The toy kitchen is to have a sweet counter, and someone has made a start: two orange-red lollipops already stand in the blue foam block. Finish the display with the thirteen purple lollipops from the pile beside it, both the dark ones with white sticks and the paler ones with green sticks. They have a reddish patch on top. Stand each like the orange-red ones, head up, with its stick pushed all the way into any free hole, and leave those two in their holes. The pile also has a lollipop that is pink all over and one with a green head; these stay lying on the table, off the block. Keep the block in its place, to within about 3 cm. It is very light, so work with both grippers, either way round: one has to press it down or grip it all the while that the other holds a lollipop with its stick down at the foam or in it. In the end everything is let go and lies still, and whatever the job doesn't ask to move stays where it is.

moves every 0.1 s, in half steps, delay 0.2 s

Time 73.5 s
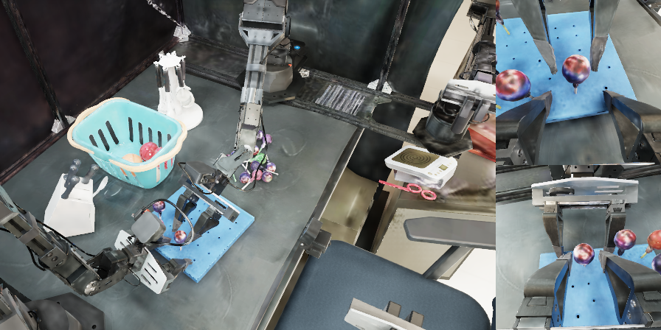C547 R464681368442545432424501565032 L463693365558556559571501430063

R559450577537430533500 L486522489491498508500
R550466580545424540500 L486520489491498508500
R540478574545420542500 L486520489491498508500
R534484569541420541500 L488522490492500506500
R534490562538418542500 L486526489491500508500
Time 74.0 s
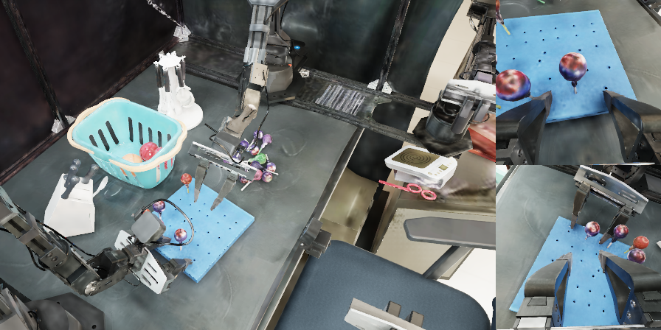C547 R478674383468555423407466514032 L463693365557557559571501430063

R534494559538416542500 L486526489492498506500
R532494555535414539500 L488524490492498506500
R528500557535414536500 L488522490492498506500
R525500554533414535500 L486522489491498508500
R525496549532412534500 L486522489491498508500
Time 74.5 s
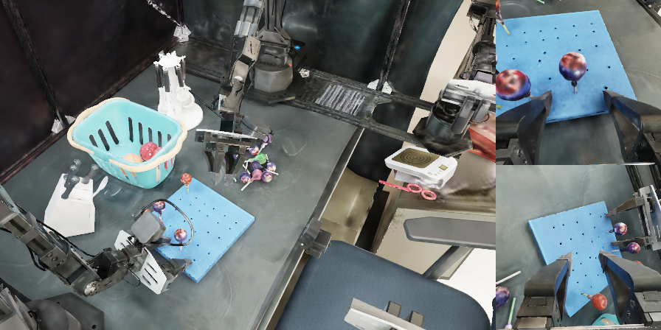C547 R486674397497573431438445444032 L463693365558556559571501430063

R524490546531410531500 L488520490491498508500
R523494547533410529500 L486522489491498508500
R521494551535412526500 L486524489491498508500
R522500555538412526500 L486526489492500506500
R527504561541410523500 L486526489492500506500
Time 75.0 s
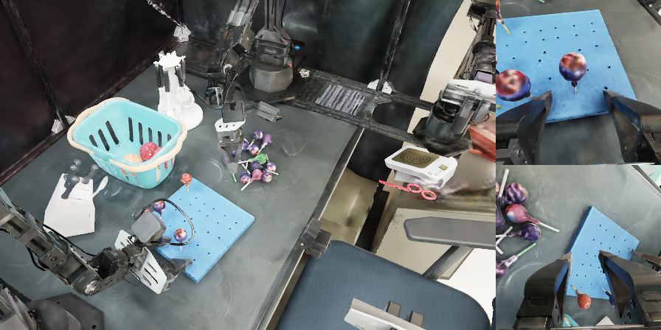C547 R493674409516590459507458410032 L463693365557557559571501430063

R536506563542408521500 L488524490492498506500
R536506566541414516500 L486524489491498508500
R535506570538422513500 L486522489491498508500
R532506565532436511500 L486522489491498508500
R530506558528444510500 L486522489491498508500
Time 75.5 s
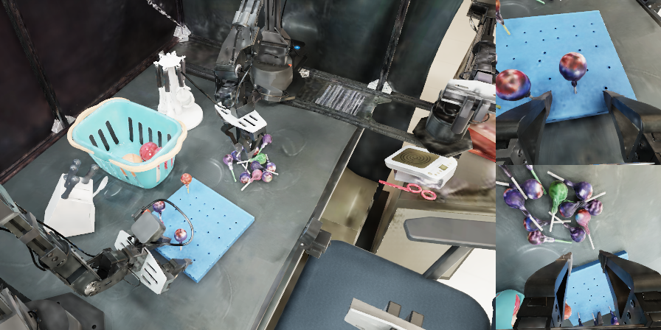C547 R499676424514599500569490429032 L463693365558556559571501430063

R516506537519466505500 L486524489491500508500
R509504520512486502500 L488524490492500506500
R500502510506498499500 L485524490491498508500
R499504507 L486522489491498508500
R501502506 L488520490492498506500
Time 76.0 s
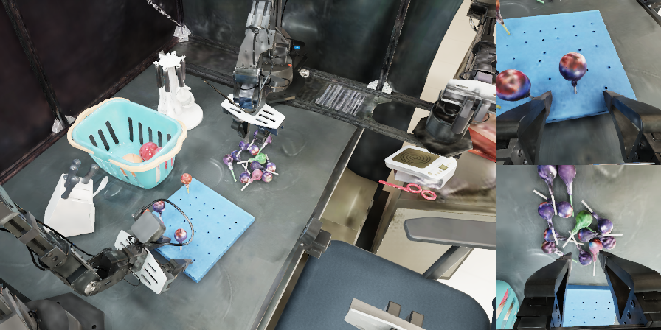C547 R503676430508599513585501447032 L463693365558556559571501430063

R499504507 L486522489491498508500
R501504506 L486520489491498508500
L486522489491498508500
L485524490492498506500
L486526489492500506500
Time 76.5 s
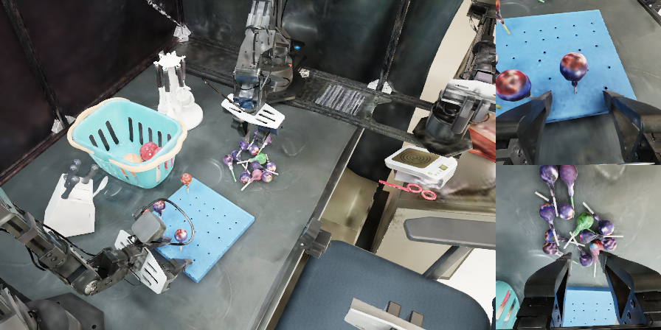C547 R503676430508599514585501447032 L463693365557557559571501430063

L488524490492498506500
L486524489491498508500
L488522490492498506500
R516506534496498515507 L486524489491500508500
R534510569491494529507 L486522489491498508500
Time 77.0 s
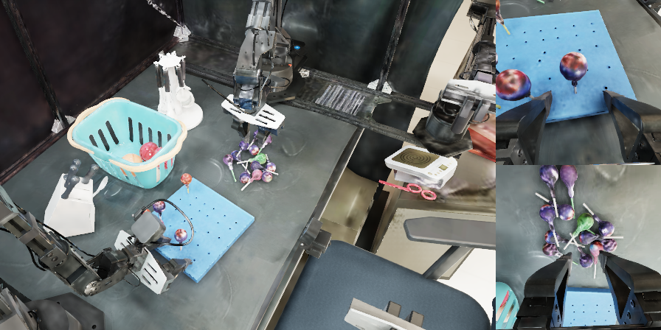C547 R504677431508599515585501447032 L463693365558556559571501430063

R550508590470486546500 L486522489491498508500
R558514599456478554500 L485520490491498508500
R550532590457472537500 L488522490492498506500
R540548580463468516500 L485524490492498506500
R510562544479482506500 L485524490492498506500
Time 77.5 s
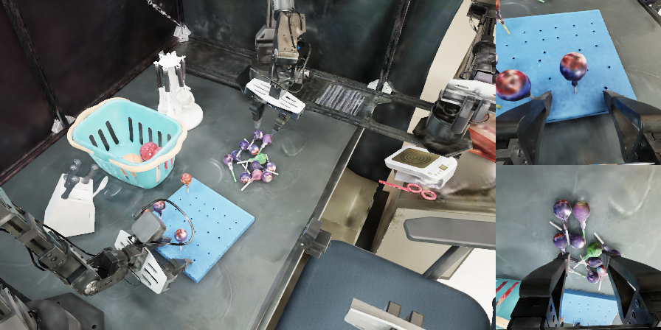C547 R514681450479598495586516452038 L463693365557557559571501430063

R495570512489494504500 L486524489491498508500
R488564495496500502500 L488522490492498506500
R489554491499504502500 L488522490492498506500
R491534495 L486524489491500508500
R496516499 L486524489491500508500
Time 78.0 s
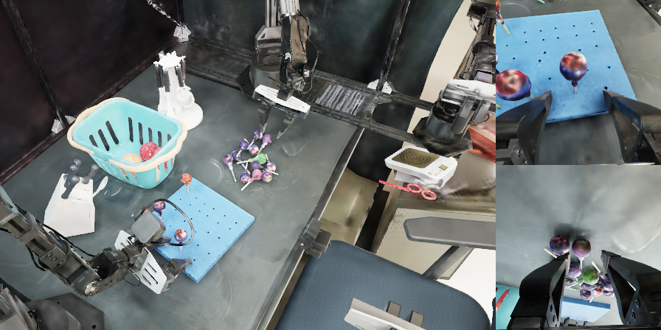C547 R514694454477596484588513455038 L463693365558556559571501430063

R497506500 L486522489491498508500
R497506500 L486520489491498508500
R497504500 L486520489491498508500
R496504502 L486522489492498506500
L488524490492498506500
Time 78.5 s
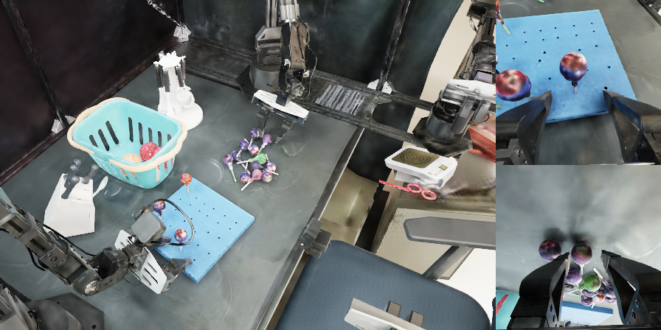C547 R514696454477596484588514455038 L463693365557557559571501430063

L488526490492500506500
L486526489492500506500
L485524490491498508500
L488522490491498508500
L488520490491498508500
